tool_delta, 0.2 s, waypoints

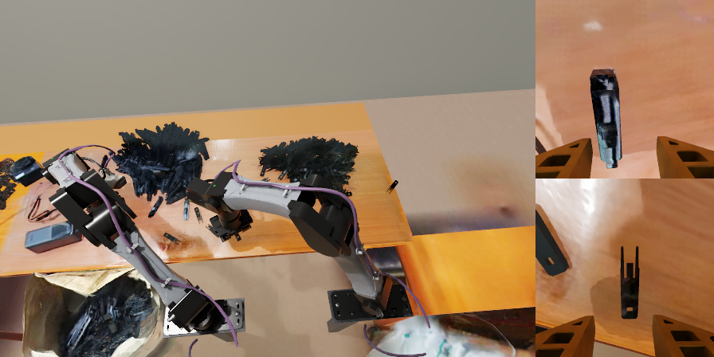R -111 787 325, 0 100 1, 88 0 47, 33. L -498 803 399, 6 100 -5, 99 -7 -12, 37. Camera 826, -1 84 54, 100 2 0

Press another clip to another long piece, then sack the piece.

R496505518499499500501 L507492501506504500501
